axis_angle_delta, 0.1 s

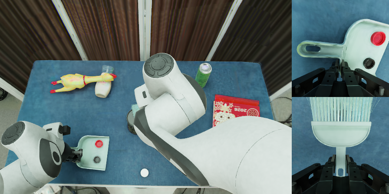R 472 -94 157, 4 -15 -99, 96 29 0, 19. L 284 260 36, -11 -20 -97, 19 -97 18, 5. Camera 221 -31 873, 38 3 -93, 4 -100 -1

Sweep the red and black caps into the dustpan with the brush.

right position: -2.0 -3.1 -0.3; rotation: 0.32 -0.01 -0.95 4.8; gripper: 0.0
left position: 0.0 0.0 -0.5; rotation: -0.54 0.00 -0.84 1.1; gripper: 0.0
